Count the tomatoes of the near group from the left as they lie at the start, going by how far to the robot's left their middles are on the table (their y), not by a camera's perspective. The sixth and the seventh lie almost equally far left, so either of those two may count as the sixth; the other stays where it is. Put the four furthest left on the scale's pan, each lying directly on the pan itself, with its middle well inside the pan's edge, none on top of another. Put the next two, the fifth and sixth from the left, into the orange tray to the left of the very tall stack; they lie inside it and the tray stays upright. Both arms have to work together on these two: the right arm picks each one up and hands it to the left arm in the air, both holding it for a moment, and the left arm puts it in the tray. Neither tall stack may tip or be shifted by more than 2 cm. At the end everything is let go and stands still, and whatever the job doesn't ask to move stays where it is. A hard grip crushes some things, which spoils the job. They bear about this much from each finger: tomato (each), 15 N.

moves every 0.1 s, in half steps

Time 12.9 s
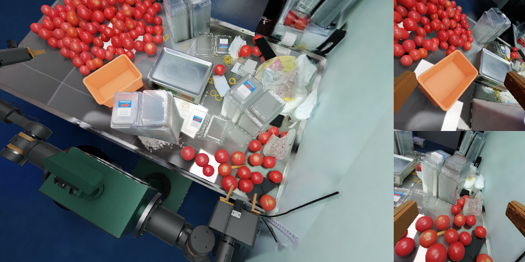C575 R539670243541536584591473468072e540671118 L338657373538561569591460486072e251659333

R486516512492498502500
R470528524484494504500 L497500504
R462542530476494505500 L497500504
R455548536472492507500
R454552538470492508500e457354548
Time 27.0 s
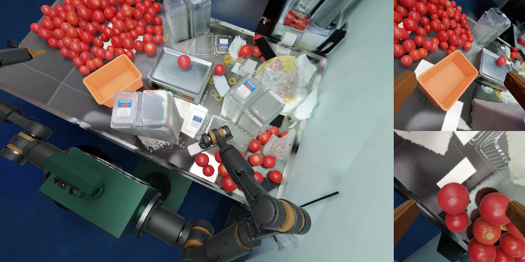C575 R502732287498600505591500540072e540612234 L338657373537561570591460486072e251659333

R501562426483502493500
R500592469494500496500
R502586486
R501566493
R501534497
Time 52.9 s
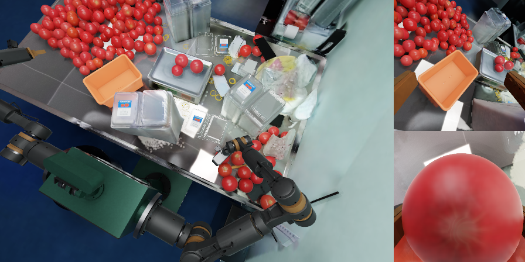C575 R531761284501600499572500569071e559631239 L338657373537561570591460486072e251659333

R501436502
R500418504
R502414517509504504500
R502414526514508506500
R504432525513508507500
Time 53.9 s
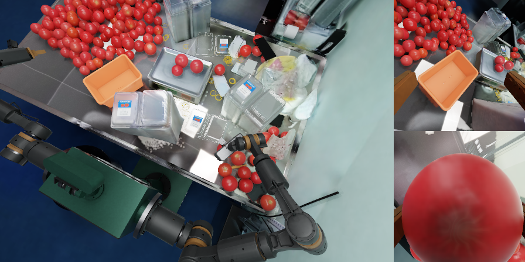C575 R531736290495600509576498565071e561623223 L338657373537561570591460486072e251659333

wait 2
R488498521504504500500
R477496543508506503500
R461492573513510507500
R452490596517514507500
R445490605517516507500
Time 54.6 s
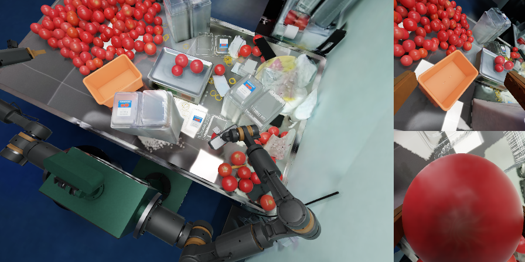C575 R523734307492598520583495556071e556623232 L338657373537561570591460486072e251659333

R442490607518516509500
R442488612521516510500
R443490609520516508500
R443490609520516508500
R444490611521516510500
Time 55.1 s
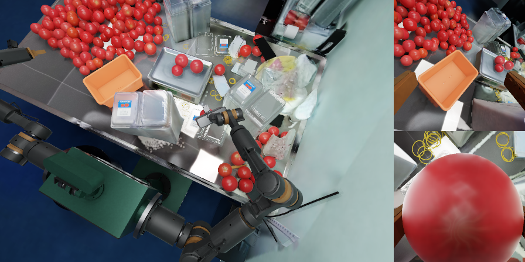C575 R508731337489591540591493541071e546625248 L338657373537561570591460486072e251659333

R444490613521516512500
R444490613523514511500
R450494614526512512500
R451494616527512513500
R457498615530510514500
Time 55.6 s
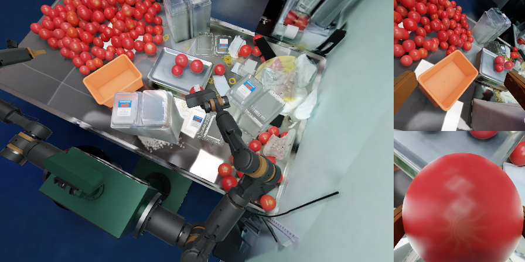C575 R494728369485577562596496528071e534633263 L338657373537561570591460486072e251659333

R461504615534508514500
R470518597524506513500
R475530580515502508500
R482538563506500504500
R487544549
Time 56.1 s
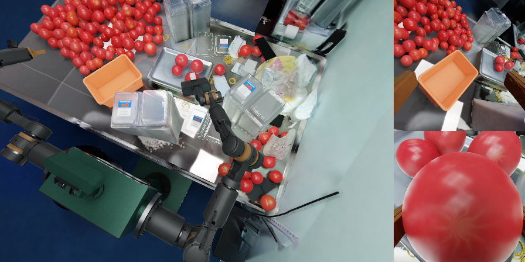C575 R488735391482565574597500524071e529649275 L338657373537561570591460486072e251659333

R492538529
R495530512
R497516504
hold
hold
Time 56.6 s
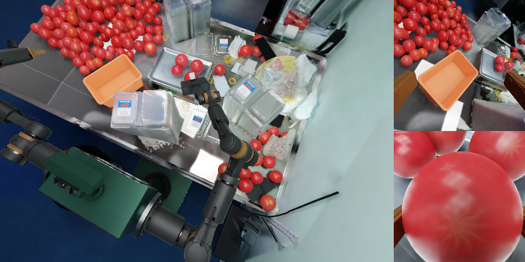C575 R487739394482564574597500524071e528655278 L338657373537561570591460486072e251659333

hold
R500500500502500499514
hold
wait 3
R502512499
R501526497
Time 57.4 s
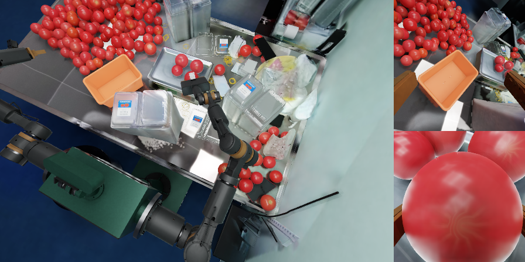C575 R487740395482563576597499524073e528655278 L338657373537561570591460486072e251659333

R500530496
R502532495
R502530495
R500528496
R500522496
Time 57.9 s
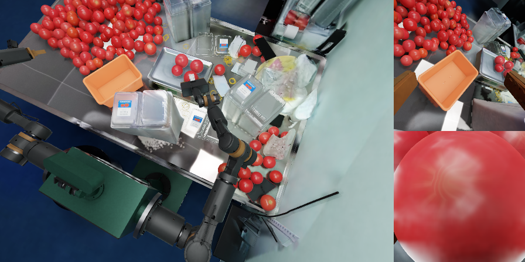C575 R487745395482562576597500523074e528658279 L338657373537561570591460486072e251659333

R502516495
R501510497
hold
R503492487
R506484472
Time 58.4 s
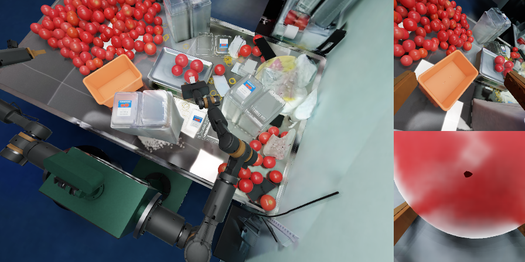C575 R487747392482563575597500524073e528657279 L338657373537561570591460486072e251659333

R508478467
R510474466
R509476469
R510478470
R505488484
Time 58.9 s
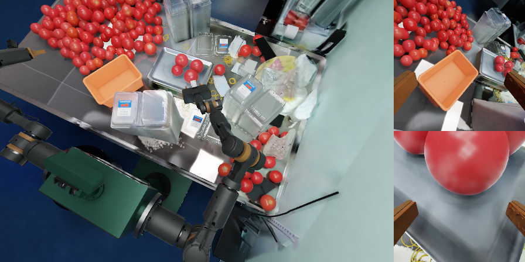C575 R489741384482564575597499524073e529647274 L338657373537561570591460486072e251659333

R503496496
hold
hold
R508488476496504502500
R515478454494508501500
R533476423487518500500
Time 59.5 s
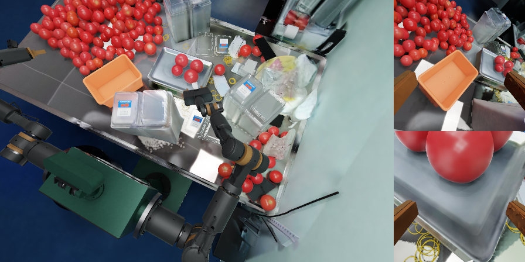C575 R492738376485567573598501519073e528639270 L338657373537561570591460486072e251659333

R548482395476530501500
R556482385473534500500
R558482384473534500500
R563482384476532501500
R565482387479532502500
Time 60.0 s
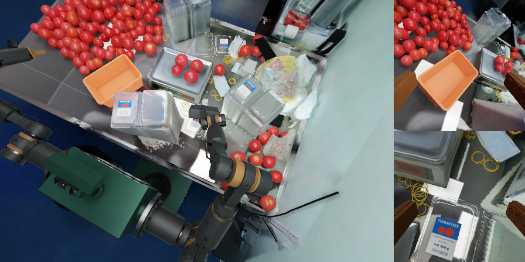C575 R507735345504583556599504487073e518617254 L338657373537561570591460486072e251659333

R572486388483528502500
R573486390485524501500
R578488392487524502500
R580488395492522502500
R582490395492518502500
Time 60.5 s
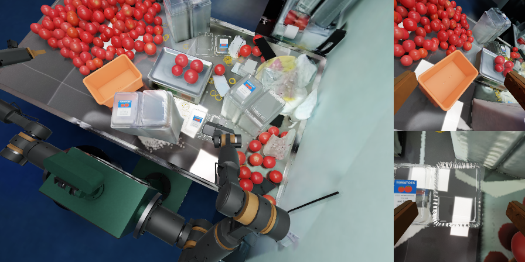C575 R528732316514589544594502465073e521606236 L338657373537561570591460486072e251659333

R582490396494516501500
R582492396496518500500
R582492396494518501500
R581504402494516501500
R576516406496516500500
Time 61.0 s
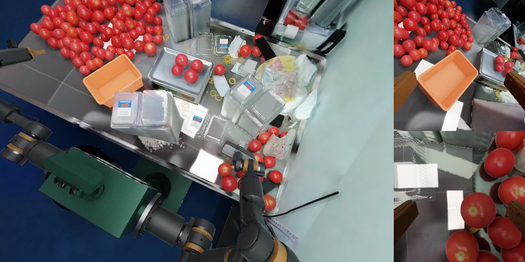C575 R550732288520591535587500451073e531603219 L338657373537561570591460486072e251659333

R546554439496510502500
R521588474498504501500e530534570
R506588486
R500570491
R498538496
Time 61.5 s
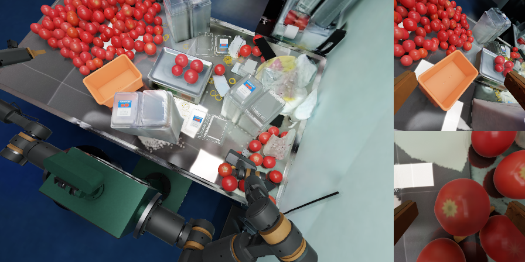C575 R554749283521592534586500449073e537610230 L338657373537561570591460486072e251659333

R498512496
hold
hold
R502524499
R503550496
R501552493
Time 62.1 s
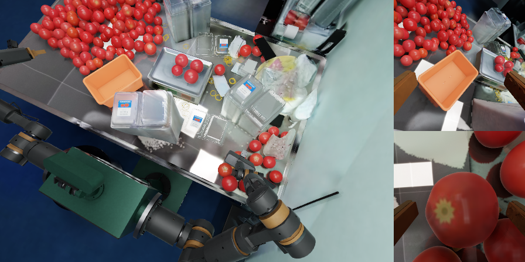C575 R555756282521592534586500449073e539614236 L338657373537561570591460486072e251659333

R500544496
R501538497
R499536498
R500520500500500500495
R499506498500500500495
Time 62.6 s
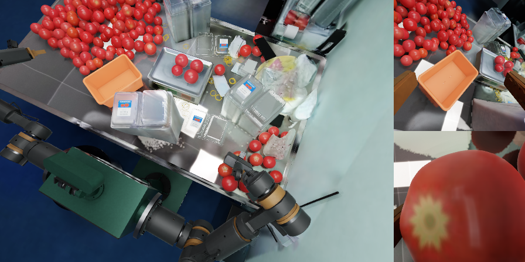C575 R555764282521592534586500449071e540621244 L338657373537561570591460486072e251659333

R499500498500500500495
R502500499500500500495
R500500500500500500495
hold
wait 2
R500500500500500500508
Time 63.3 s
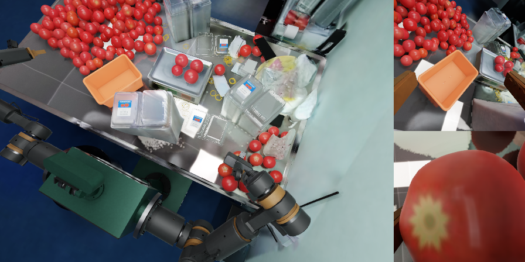C575 R555764282521592534586500449067e540620244 L338657373537561570591460486072e251659333

hold
hold
hold
R500478500
R500458500
R500432504
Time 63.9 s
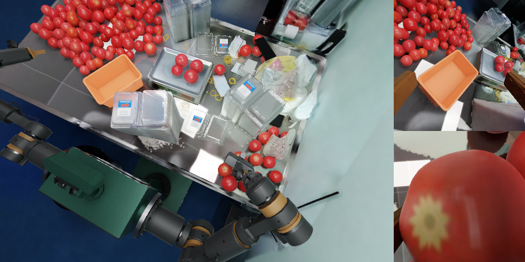C575 R555758281521592533585499448067e539616238 L338657373537561570591460486072e251659333

R498416505502498499500
R491410513508488498500
R483408520514480497500
R482428518513480498500
R485448514511482499500
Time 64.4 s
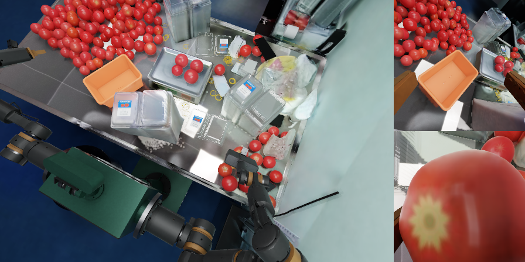C575 R552738284517589542592501460067e538606216 L338657373537561570591460486072e251659333

R491474509506490499500
R497492504
hold
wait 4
R485482510504494498500 L518496496496508497500
R469464518506490499500 L537492493494514496500
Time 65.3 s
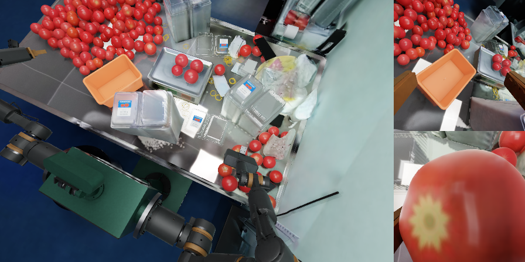C575 R549733286515588546594502465067e538605210 L341656373541562567590459484072e251658334

R445440529511482499500 L562486489488522495500
R432424538513474498500 L580482485483530493500
R424414545514472497500 L591480481480536492500
R420412546516472496500 L598480482480538492500
R419410545516472496500 L601480483480538492500
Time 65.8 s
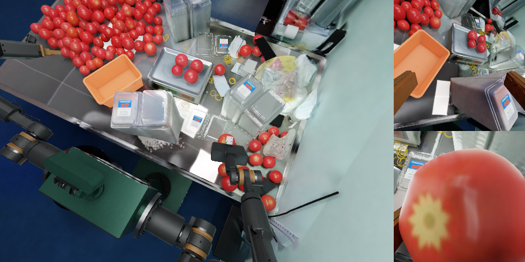C575 R529713296504582558599503489067e536602198 L364650368563567540578448464072e258649337

R419410545516472496500 L602480480479538490500
R419408545516470496500 L602480480479538490500
R419410545514470497500 L600480481480538492500
R419410545514472497500 L601482483480538492500
R419410545516472496500 L603482482479538490500
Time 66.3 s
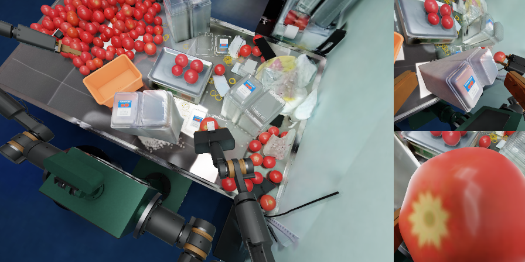C575 R507689309490573568599499517067e539603194 L391644362577564501556434451072e274640345

R418410546516472496500 L598482482479536490500
R418412546514472497500 L594484482480534492500
R418416546514470497500e523510538 L586484484483532493500
R414418547515470499500 L581486484484532495500
R409426550517470498500 L575486485484528495500e605526553
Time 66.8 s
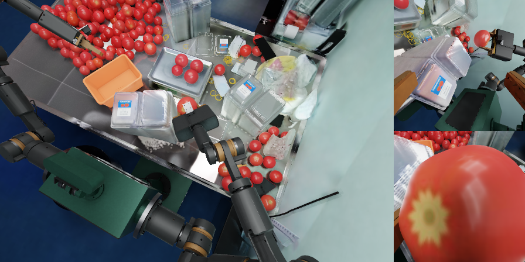C575 R485666321472563572590492542067e543605203 L414638357577555468534422448072e297637356

R405432552516470496500 L573488486486526494500e605536550
R400442554514468497500 L577498480486526494500
R396448556516468496500 L581502473487524496500
R400464554514470497500 L573516468492516497500
R402476554513470498500 L566528463496508497500e559538520
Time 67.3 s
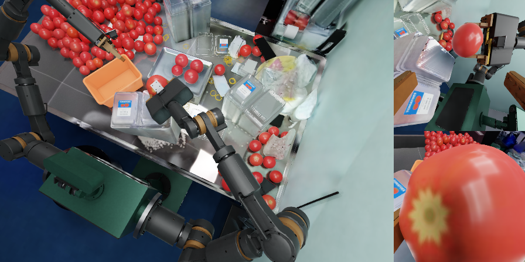C575 R458653336453554570574481565067e542608223 L433639351571548449521416451072e320643363

R423488543511478499500 L548528467e541542520
R442494531509484500500 L535524471
R470498515504492500500 L517514485
R493500504e489494501 L504504496e508508503
Re490492494
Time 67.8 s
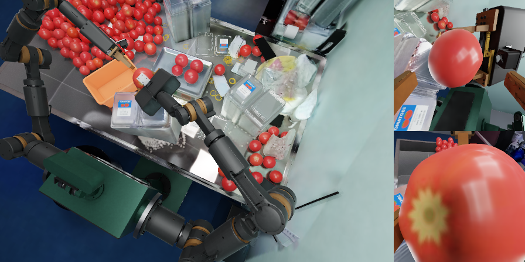C575 R448652341446551567567478571067e539611234 L439642346571547448520415451072e325648366

hold
hold
hold
hold
hold
L513514491
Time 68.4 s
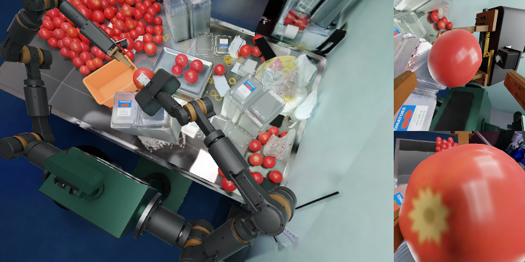C575 R448652341446551567567478570067e539610234 L440642346571547448519415451072e326649366

L526526480
L531530473
L532530475e524526508
L527526478e527526509
L523518479
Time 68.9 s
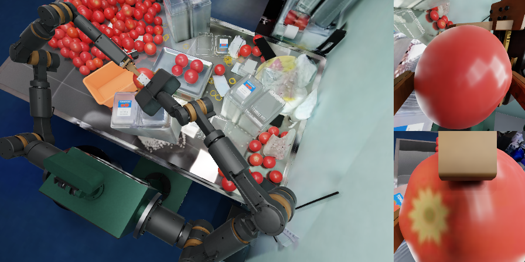C575 R448652341447551567567478570067e539610234 L447650340571547448520415451072e330653368

L521516483
L521514483
L513508489500500500495
L504502496500500500495
L499500498498500501495
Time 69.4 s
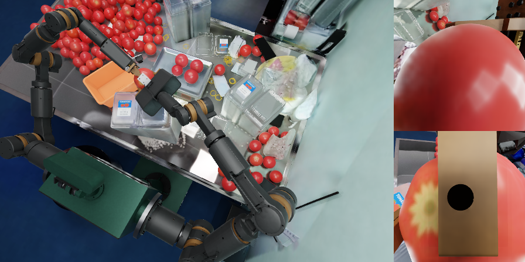C575 R449652341447551567568478570067e539610234 L450652338571547448520415451070e332653368

L499500498500500500495
L502500499500500500495
L501500497500500500495
L499500498500500500508
hold
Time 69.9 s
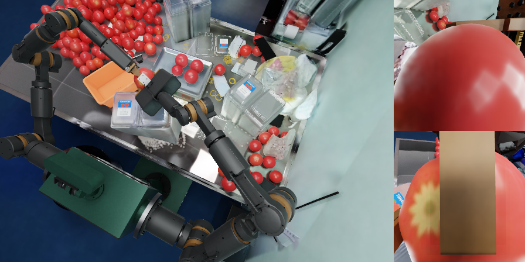C575 R448652341447551567568478570067e539610234 L450652338571547448520415451068e332654368

hold
hold
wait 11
R498500501499500498514
R498500501500500500505
hold
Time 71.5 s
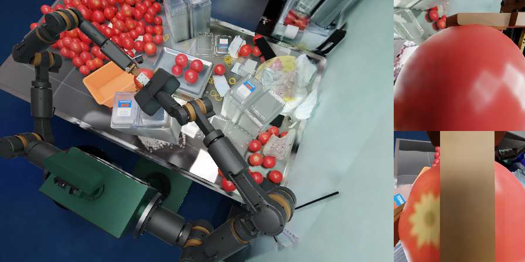C575 R448652341447551568567477570072e539610234 L450652338571547448520415451068e332654368

hold
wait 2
R504488494
R507478487
R511470481
R515466477
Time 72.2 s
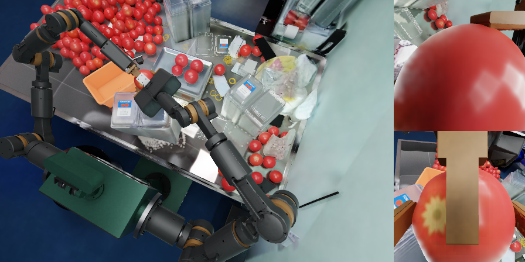C575 R449647338446551567567478570072e540609230 L451652337571547447520415451068e332653368

R521468471e502484454
R526474467e504484449
R518486482
R504494496
hold
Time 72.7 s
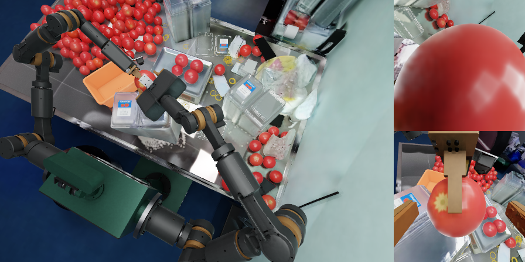C575 R454641334447550568568477570072e541607222 L451653337570548447520415451068e331653367

hold
R516516487495504498500 L487506518511496504500
R532530475490510498500 L470512535519494506500
R554548460486518498500 L449518559530488507500
R567562446481522498500 L436526577540482509500
R573570441481522498500 L425526587546480511500
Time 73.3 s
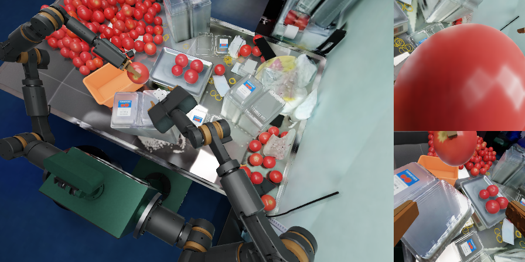C575 R466654324456560568577485563072e541604211 L439658351571564470532433433068e321649366

R577574439480522496500 L422526590547480510500
R578576437479524497500 L419530589547482510500
R576576437481524498500 L421536588546482511500
R577578439481522498500 L422544586541482511500
R576578437481520498500 L424552580538484508500
